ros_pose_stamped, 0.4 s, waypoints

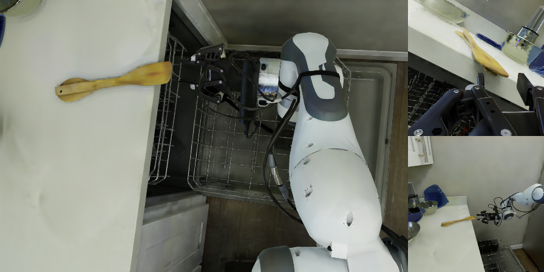R 681 277 3, 10 99 5, 87 -11 49, 44. Camera 455 0 856, 8 25 -96, 3 -97 -25
pose: {position: {x: 0.6814, y: 0.2768, z: 0.0033}, orientation: {x: -0.376, y: -0.576, z: -0.644, w: 0.336}}
gripper: {position: 0.0442}

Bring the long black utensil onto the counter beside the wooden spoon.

pose: {position: {x: 0.6755, y: 0.2800, z: 0.0043}, orientation: {x: -0.220, y: -0.651, z: -0.711, w: 0.150}}
gripper: {position: 0.0445}
